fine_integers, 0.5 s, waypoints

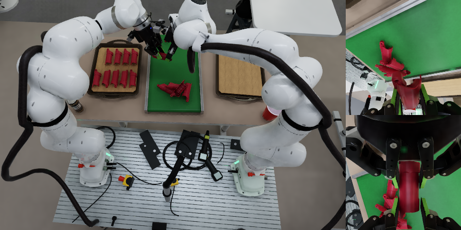R 465 34 212, -2 31 -95, 95 -30 -11, 42. L 478 79 211, -25 -49 -83, 95 -30 -11, 39. Camera -274 3 1085, 42 0 -91, 4 -100 1
46468,3375,21212,-23282,-16784,-2445,4236,47808,7912,21095,22251,16776,-7579,3889

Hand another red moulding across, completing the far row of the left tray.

46443,1563,24147,-23488,-16614,-2470,5711,49590,13738,19488,23607,15399,-7304,8
